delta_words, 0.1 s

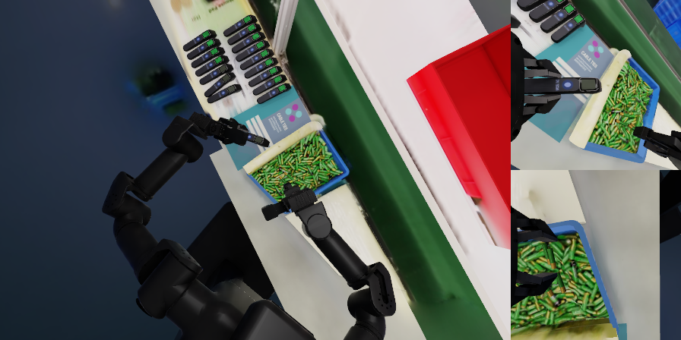R 136 1138 -39, -4 100 8, -42 -9 91, 55. L -49 1103 187, 56 83 -2, -33 20 -92, 30. Camera 1215, 0 100 5, 100 0 0

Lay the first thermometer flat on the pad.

R left 2 up 6 near 4 tipaway 1 cw 8 tipleft 5 open 1 L right 13 up 1 near 17 cw 4 close 30
